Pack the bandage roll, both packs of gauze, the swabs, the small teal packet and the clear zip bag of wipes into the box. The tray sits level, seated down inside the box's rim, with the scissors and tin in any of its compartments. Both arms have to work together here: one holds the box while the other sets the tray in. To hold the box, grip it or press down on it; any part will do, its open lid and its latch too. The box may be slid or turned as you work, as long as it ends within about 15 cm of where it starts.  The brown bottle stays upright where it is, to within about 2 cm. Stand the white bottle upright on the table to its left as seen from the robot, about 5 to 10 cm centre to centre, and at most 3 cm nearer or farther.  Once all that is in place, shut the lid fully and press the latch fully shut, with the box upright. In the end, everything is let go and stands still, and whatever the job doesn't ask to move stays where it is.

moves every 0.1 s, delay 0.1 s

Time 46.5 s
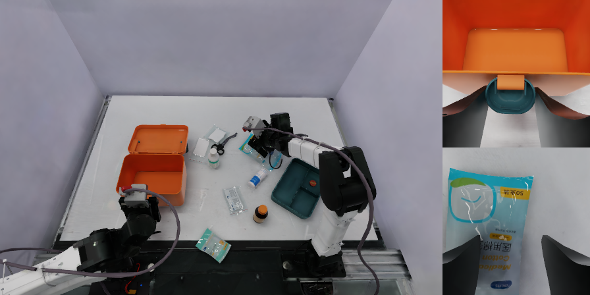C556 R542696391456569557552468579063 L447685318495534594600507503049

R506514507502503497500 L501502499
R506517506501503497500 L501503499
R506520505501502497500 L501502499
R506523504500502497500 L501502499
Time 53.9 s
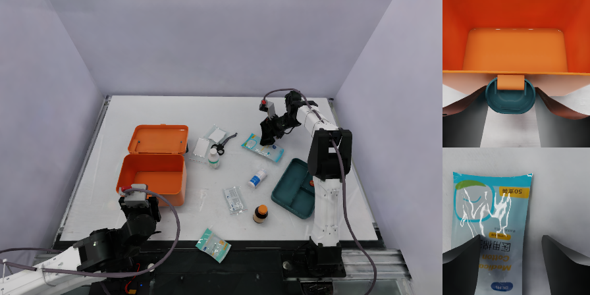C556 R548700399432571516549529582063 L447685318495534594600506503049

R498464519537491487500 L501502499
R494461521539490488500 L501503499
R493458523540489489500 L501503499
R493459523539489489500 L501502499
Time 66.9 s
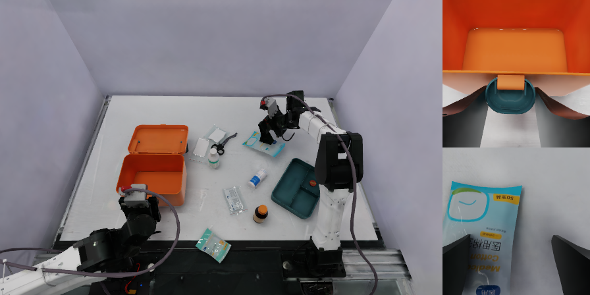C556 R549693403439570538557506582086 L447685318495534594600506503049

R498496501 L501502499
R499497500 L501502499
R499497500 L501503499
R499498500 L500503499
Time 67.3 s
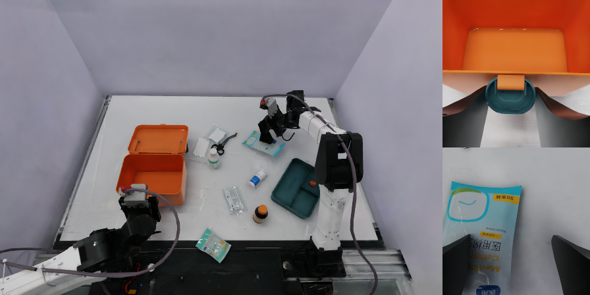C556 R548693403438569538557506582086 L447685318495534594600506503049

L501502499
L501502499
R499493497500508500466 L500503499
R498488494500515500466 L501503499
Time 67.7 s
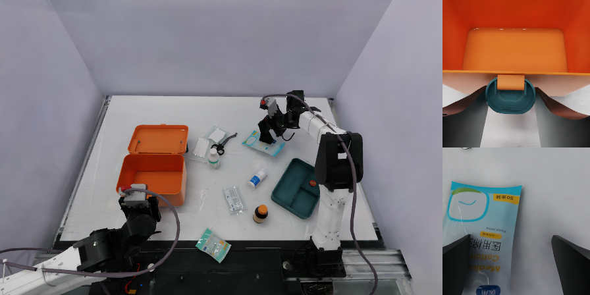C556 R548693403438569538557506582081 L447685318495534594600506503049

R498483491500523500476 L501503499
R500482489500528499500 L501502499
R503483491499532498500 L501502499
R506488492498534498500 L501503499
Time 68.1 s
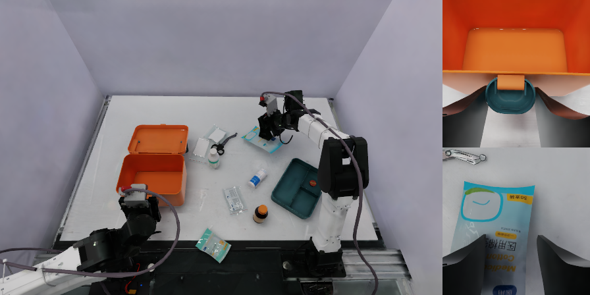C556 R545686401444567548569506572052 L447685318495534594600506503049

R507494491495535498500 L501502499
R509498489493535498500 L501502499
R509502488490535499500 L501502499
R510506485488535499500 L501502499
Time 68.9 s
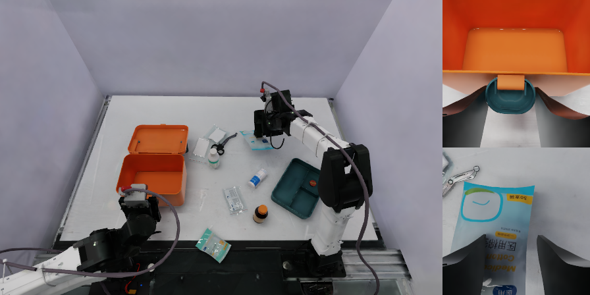C556 R543681396473575560596517522052 L447685318495534594600506503049

R508506483483532500500 L501502499
R509512481481532500500 L501502499
R510520479479532499500 L501502499
R510525477478531498500 L501502499
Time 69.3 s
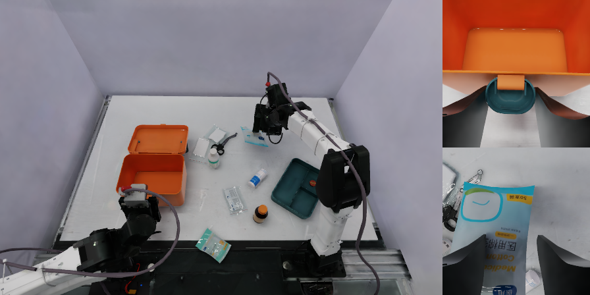C556 R542676395481579558597524499052 L447685318495534594600506503049

R510525475477531498500 L501502499
R509522475478531498500 L501502499
R509519476478531498500 L501502499
R509519476479530497500 L501503499
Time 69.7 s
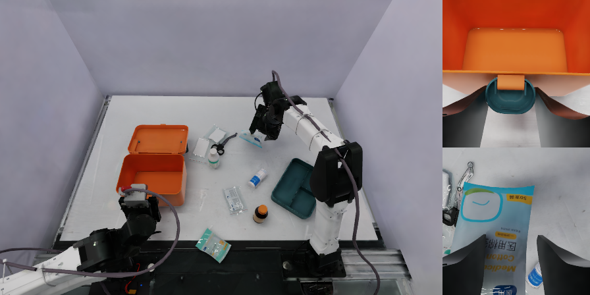C556 R542678391490587548592527471052 L447685318495534594600506503049

R511519479482523496500 L501502499
R512520479483521495500 L500502499
R512519479484519495500 L501502499
R510518481484519495500 L501503499
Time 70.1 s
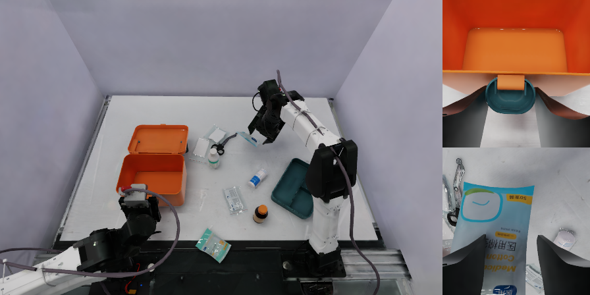C556 R542679388495592538583525449052 L447685318495534594600506503049

R509517481484519495500 L501502499
R508517481483520496500 L501502499
R509518481484516495500 L501502499
R509518483487512495500 L501502499
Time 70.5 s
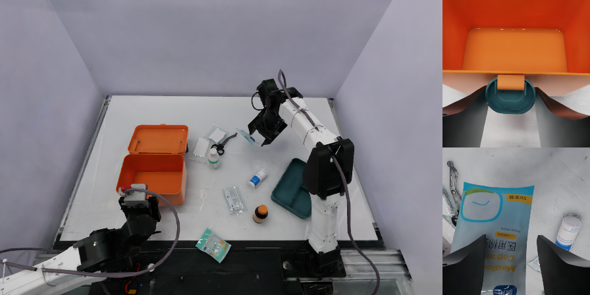C556 R542679386498595530573522435052 L447685318495534594600506503049

R510518485489507494500 L501503499
R510517487491504494500 L500502499
R510516489492503494500 L501502499
R510516490492502494500 L501503499
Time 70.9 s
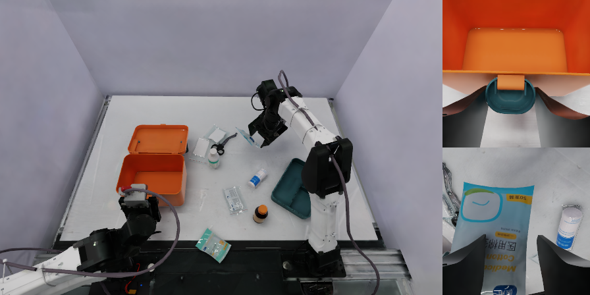C556 R543680384500596526568520429052 L447685318495534594600506503049

R510515491493501494500 L501502499
R509511494495501494500 L501502499
R507505497498500496500 L500502499
R505500500 L501502499
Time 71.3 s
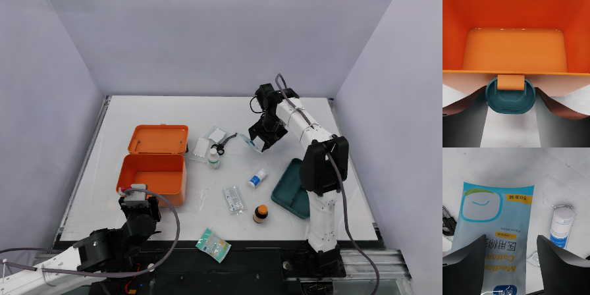C556 R544684382504598519568512427052 L447685318495534594600506503049

R502498501 L501502499
R501498501 L501503499
R500498501 L501502499
R500498501 L500502499
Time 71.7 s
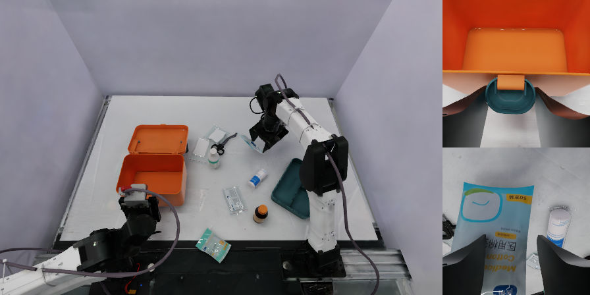C556 R545684382506598519568510427052 L447685318495534594600506503049

R500498501 L500502499
R499498501 L501502499
R499498501 L501502499
R499498501 L501502499
R499498501 L501502499
R500499501 L501502499
L500502499
L500503499
L501502499
L501502499
L500503499
L501502499
R500502502 L501502499
R502506503 L501502499
R503509504 L500503499
R504513504 L501502499
R504513501 L501502499
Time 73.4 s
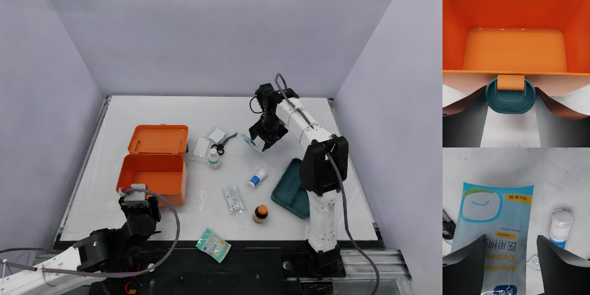C556 R545684383505598521568512428052 L447685318495534594600506503049

R506517500 L500502499
R508519500497501499500 L500503499
R510521500497501499500 L501502499
R511523501497502499500 L501502499
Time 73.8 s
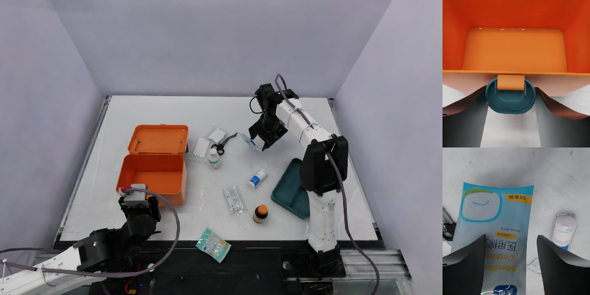C556 R545685385504597523569514429052 L447685318495534594600506503049

R513524500496502497500 L501502499
R515522499496502496500 L501502499
R516522499495502495500 L500503499
R518524498495503493500 L501502499
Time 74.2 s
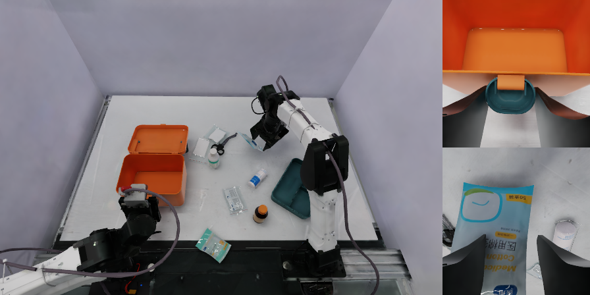C556 R547687386505597524568514428052 L447685318495534594600506503049

R516523497495503494500 L501503499
R517523497495503494500 L501502499
R518522497495503494500 L500502499
R516522497495503494500 L501502499
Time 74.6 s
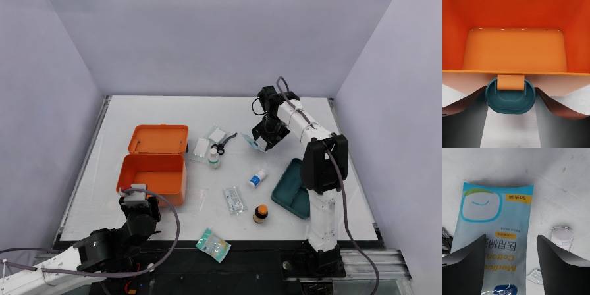C556 R549689386508597523568512427052 L447685318495534594600506503049

R517523496495503493500 L501503499
R517524496495503493500 L500502499
R519524496495503493500 L500502499
R521525496495504492500 L501503499
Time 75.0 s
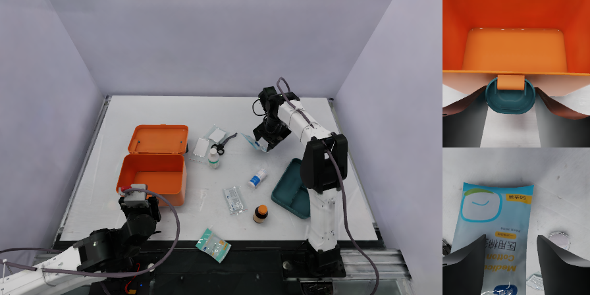C556 R551690387511597523567510426052 L447685318495534594600506503049

R523527496494504492500 L501503499
R524529495493504491500 L501502499
R521528493493504492500 L500503499
R521530493492504492500 L500503499
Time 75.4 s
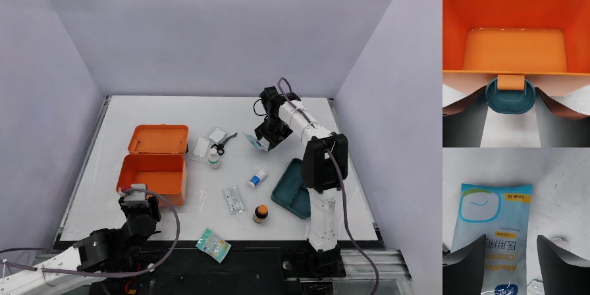C556 R553691388513596524566510426052 L447685318495534594600506503049

R521532494493503492500 L501502499
R520532493492503493500 L501502499
R521534494492503493500 L501502499
R521536492491503493500 L500503499
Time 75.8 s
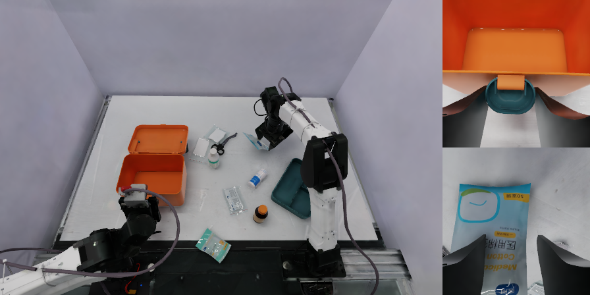C556 R553691389514596525566510425052 L447685318495534594600506503049

R521538492491503493500 L500503499
R521540491490503493500 L501502499
R522542490490502493500 L501502499
R522541489490502493500 L501502499
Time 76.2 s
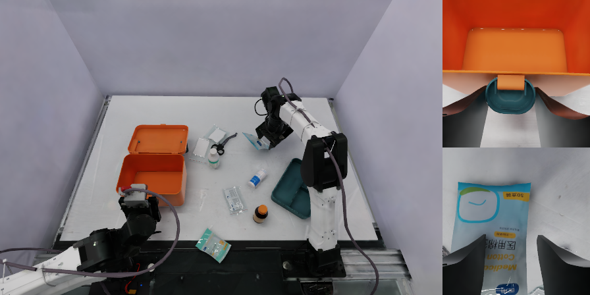C556 R554693391513596526565511425052 L447685318495534594600506503049

R521537487489502493500 L500502499
R520532486490502493500 L500502499
R515523489492502494500 L501503499
R512516489494501495500 L501502499
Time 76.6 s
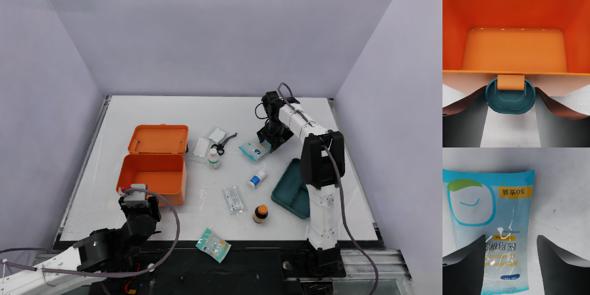C556 R557699391516596522565506424052 L447685318495534594600506503049

R511514490494501496500 L501502499
R509514490494501497500 L501502499
R507511492495501498500 L500502499
R504507494497501499500 L500502499
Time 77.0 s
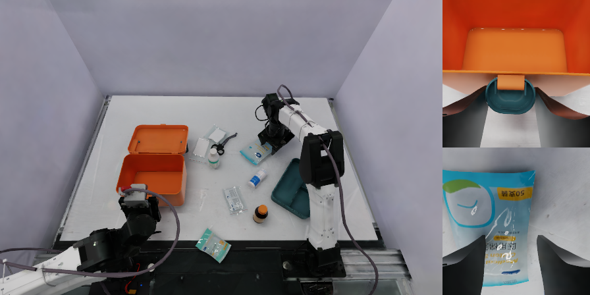C556 R559701389519596519565502424052 L447685318495534594600506503049

R502502496 L501502499
L501503499
R499498500 L501502499
R499498500 L500502499
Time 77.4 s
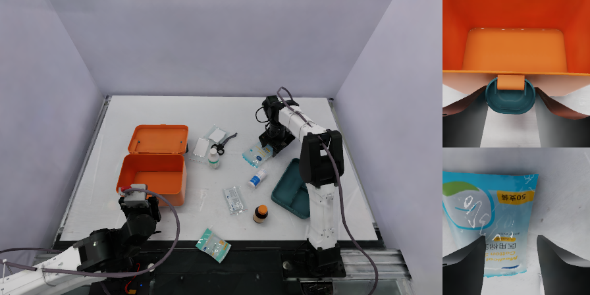C556 R560703388520596517564500423052 L447685318495534594600506503049

R499498500 L500502499
R499498500 L501503499
R499498500 L501503499
R499498500 L500503499
R499498500 L501502499
L501502499
L501502499
R499498500 L500502499
L501502499
L500503499
R499498500 L501502499
R499498500 L500502499
R499498500 L500502499
R499499501499500507500 L501502499
R499501501498499514500 L501502499
R499502501497499522500 L501502499
R499503502497499526500 L500503499
R497501503498498523500 L500502499
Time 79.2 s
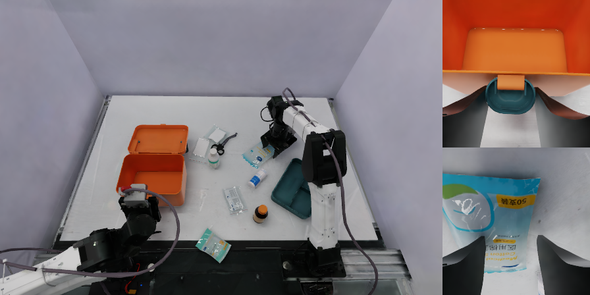C556 R561704387510599513563504422052 L447685318495534594600506503049

R493500505500497518500 L501502499
R489499506502497512500 L501502499
R488500505502497508500 L500503499
R491489506506498506500 L500502499
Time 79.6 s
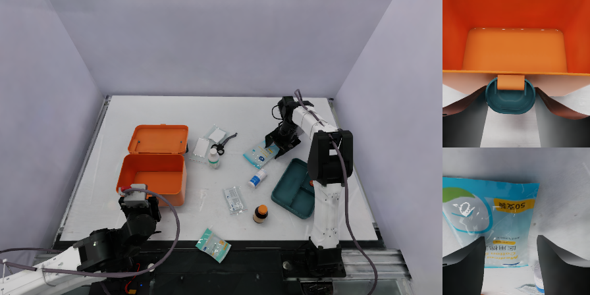C556 R562705387496599510561510422052 L447685318495534594600505503049

R493476507509498506500 L501502499
R494463508512498506500 L501503499
R494451511516499506500 L500502499
R495461512514499505500 L500502499
